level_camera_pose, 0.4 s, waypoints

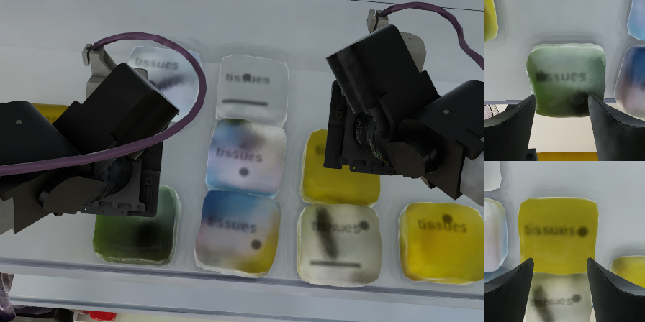R 172 590 266, 5 85 52, 100 0 -9, 55. L -120 592 206, 4 91 42, 100 -1 -8, 55. Camera 705, 4 92 39, 100 -4 0
R543647317505585552600500491055 L470648301504591542600499492055

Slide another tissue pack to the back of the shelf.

R541649319507585553599499488055 L472650300501591542600501494055
